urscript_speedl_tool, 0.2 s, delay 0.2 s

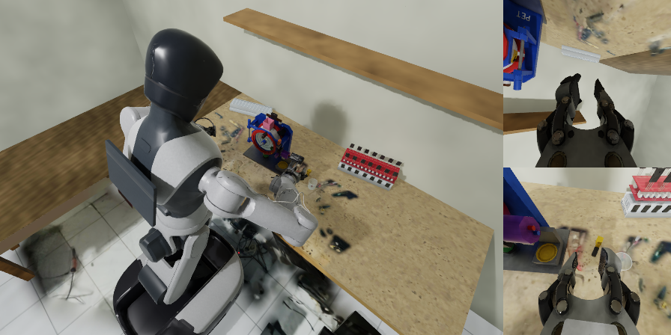R 268 1060 851, 50 40 77, 84 -3 -54, 40. L -221 955 1052, 33 62 71, -94 22 25, 23. Camera 1164, 0 77 63, 100 0 0

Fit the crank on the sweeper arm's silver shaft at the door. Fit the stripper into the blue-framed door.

speedl(in_tool([-0.026, 0.021, 0.043, -0.42, -0.16, 0.25]), a=5) # right
rq_move(173) # right
speedl(in_tool([-0.001, 0.144, 0.009, -0.15, 0.15, -0.28]), a=5) # left
rq_move(199) # left
